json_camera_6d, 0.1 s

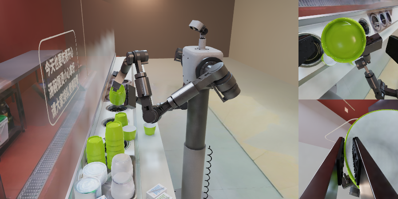R -222 -59 1663, -61 -29 -73, 5 91 -40, 9. L -188 -99 1483, -29 35 89, 38 -82 44, 94. Camera 989, 0 -94 -34
{"right": {"position": [-0.222, -0.059, 1.663], "rotation": [-0.788, 0.285, 0.545, 0.050, 0.913, -0.405], "gripper": 0.009}, "left": {"position": [-0.188, -0.099, 1.483], "rotation": [-0.880, -0.464, -0.105, 0.378, -0.816, 0.438], "gripper": 0.094}}

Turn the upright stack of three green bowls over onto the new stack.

{"right": {"position": [-0.220, -0.060, 1.660], "rotation": [-0.793, 0.290, 0.535, 0.054, 0.909, -0.412], "gripper": 0.000}, "left": {"position": [-0.188, -0.100, 1.483], "rotation": [-0.880, -0.464, -0.105, 0.378, -0.816, 0.438], "gripper": 0.094}}
